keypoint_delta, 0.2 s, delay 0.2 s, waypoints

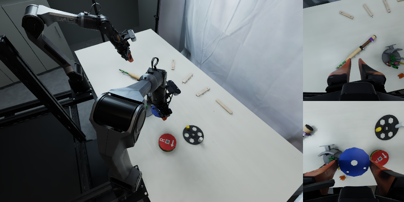R 45 574 394, 10 99 8, 43 3 -90, 86. L -114 516 698, 40 90 15, 32 1 -95, 18. Camera 688, 1 79 61, 100 -1 0

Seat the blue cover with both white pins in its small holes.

R465508546523502459482498530 L500500500498501504501501496
